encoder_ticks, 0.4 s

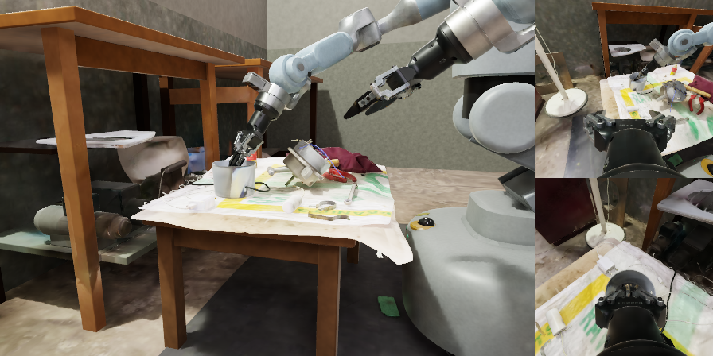R joints 10 85 -72 62 91 -31 18, 603 169 59, 40 40 -82, 71 -71 0, 9. L joints 109 -79 -71 -135 -16 33 42, 291 324 204, 77 -23 -59, -27 -96 3, 104. Camera 237 983 230, 31 -93 -20, -95 -31 -1
2166,3014,1233,2748,3082,1692,2256,9,3289,1147,1235,511,1867,2424,2522,104

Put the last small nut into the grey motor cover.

2167,3045,1199,2689,3094,1716,2229,0,3289,1147,1235,511,1867,2424,2522,104
